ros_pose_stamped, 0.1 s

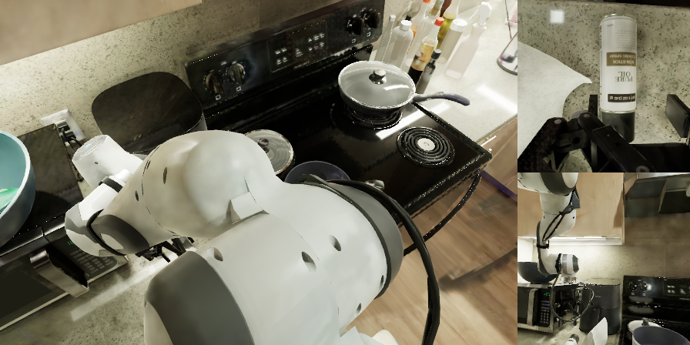R 471 71 120, -25 -22 -94, -29 94 -14, 66. Camera 86 18 883, 55 -23 -80, -39 -92 0
pose: {position: {x: 0.4706, y: 0.0706, z: 0.1198}, orientation: {x: 0.138, y: -0.976, z: 0.092, w: 0.139}}
gripper: {position: 0.0663}

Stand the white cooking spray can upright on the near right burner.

pose: {position: {x: 0.4774, y: 0.0700, z: 0.1185}, orientation: {x: 0.137, y: -0.974, z: 0.102, w: 0.149}}
gripper: {position: 0.0657}
